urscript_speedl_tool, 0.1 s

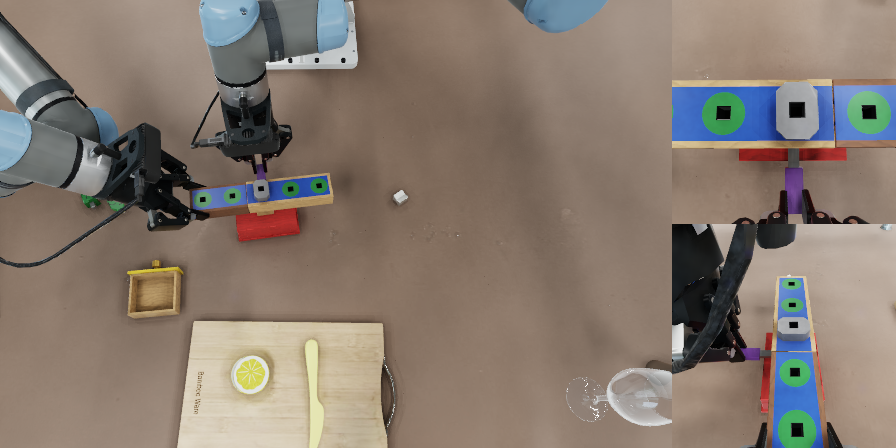R -206 705 340, 64 76 10, 15 0 -99, 49. L -114 729 429, 2 99 -16, -99 0 -16, 15. Camera 803, 4 92 39, 100 -4 0

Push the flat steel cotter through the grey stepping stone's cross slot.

speedl(in_tool([0.000, 0.000, 0.000, 0.00, 0.00, 0.00]), a=5) # right
rq_move(231) # right
speedl(in_tool([0.011, -0.005, 0.002, 0.00, 0.00, 0.00]), a=5) # left
rq_move(255) # left
